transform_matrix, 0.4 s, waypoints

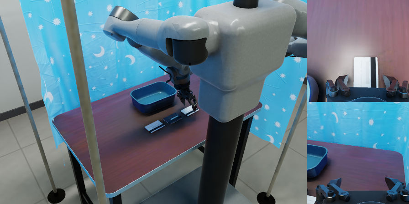R 297 -333 221, 79 22 -58, 27 -96 0, 89. L 303 -105 27, 2 -34 -94, -100 -6 0, 76. Camera -535 718 865, 67 -47 -57, -58 -82 0
right matrix: 0.557 0.270 0.785 0.297 0.157 -0.963 0.220 -0.333 0.815 0.001 -0.579 0.221; gripper: 0.089
left matrix: 0.054 -0.998 0.021 0.303 -0.938 -0.058 -0.342 -0.105 0.343 -0.001 -0.939 0.027; gripper: 0.076

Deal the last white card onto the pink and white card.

left matrix: 0.055 -0.998 0.019 0.302 -0.938 -0.058 -0.343 -0.055 0.343 0.001 -0.939 0.100
